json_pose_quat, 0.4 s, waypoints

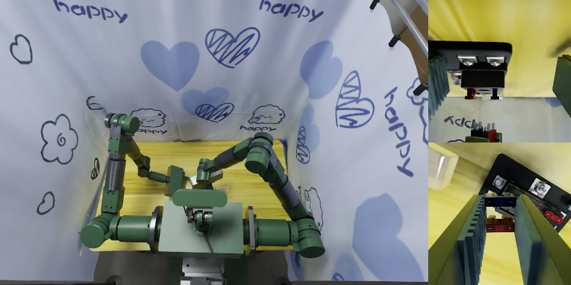R 265 7 75, 0 0 -100, -45 90 0, 18. L 280 86 22, 0 -80 -60, 100 0 0, 66. Camera -158 -47 1252, 50 2 -86, 3 -100 -1
{"right": {"position": [0.265, 0.007, 0.075], "rotation": [0.001, 0.229, -0.973, -0.002], "gripper": 0.018}, "left": {"position": [0.280, 0.086, 0.022], "rotation": [0.315, 0.633, 0.632, -0.317], "gripper": 0.066}}

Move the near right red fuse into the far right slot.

{"right": {"position": [0.266, 0.008, 0.074], "rotation": [0.002, -0.018, -1.000, -0.003], "gripper": 0.004}}
